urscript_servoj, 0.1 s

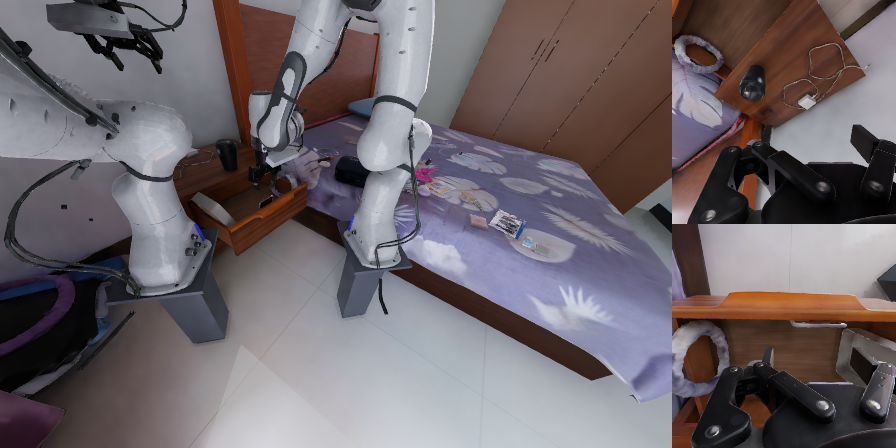R joints 32 15 16 -146 -14 164 14, 301 53 40, 5 5 -100, -71 71 1, 89. L joints 4 -62 9 -161 2 127 7, 350 365 397, 48 -2 -87, 0 100 -2, 88. Camera -507 3 538, 71 -25 -65, -22 -97 12
servoj([0.5499, 0.2579, 0.2816, -2.5535, -0.2498, 2.8618, 0.2512]) # right
rq_move(0) # right
servoj([0.0649, -1.0888, 0.1503, -2.8123, 0.0407, 2.2219, 0.1220]) # left
rq_move(1) # left

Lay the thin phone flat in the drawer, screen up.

servoj([0.6212, 0.2101, 0.2303, -2.6902, -0.3364, 2.9861, 0.3682]) # right
